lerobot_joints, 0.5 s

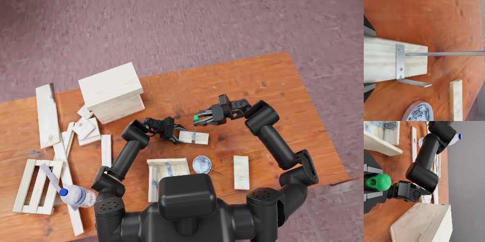R joints -33 -47 29 -108 -37 28 64, 434 -83 234, -2 93 -37, 100 2 -1, 25. L joints -33 22 -42 -75 1 7 -72, 440 -9 18, -15 -81 -57, -98 19 -1, 64. Camera -10 0 1226, 41 -1 -91, -7 -100 -2
{"right_j1.pos": -33.2, "right_j2.pos": -47.0, "right_j3.pos": 28.6, "right_j4.pos": -108.1, "right_j5.pos": -36.8, "right_j6.pos": 28.2, "right_j7.pos": 64.4, "right_grip.pos": 23, "left_j1.pos": -33.4, "left_j2.pos": 22.0, "left_j3.pos": -41.5, "left_j4.pos": -74.5, "left_j5.pos": 1.0, "left_j6.pos": 7.2, "left_j7.pos": -71.9, "left_grip.pos": 60}

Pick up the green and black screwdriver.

{"right_j1.pos": -33.8, "right_j2.pos": -47.0, "right_j3.pos": 28.2, "right_j4.pos": -108.2, "right_j5.pos": -36.9, "right_j6.pos": 28.1, "right_j7.pos": 64.6, "right_grip.pos": 0, "left_j1.pos": -33.4, "left_j2.pos": 22.0, "left_j3.pos": -41.5, "left_j4.pos": -74.5, "left_j5.pos": 1.0, "left_j6.pos": 7.2, "left_j7.pos": -71.9, "left_grip.pos": 22}
